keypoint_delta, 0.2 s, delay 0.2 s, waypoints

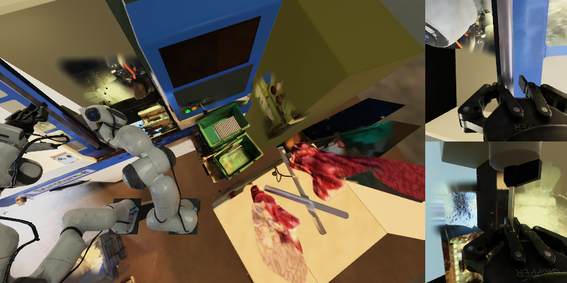R -697 941 491, -37 81 46, -32 -57 76, 12. L -733 578 328, -8 34 94, -100 0 -9, 38. Camera 1206, 0 96 28, 100 0 0

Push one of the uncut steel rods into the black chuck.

R490500498500495509508509491 L500499500504502500495502499
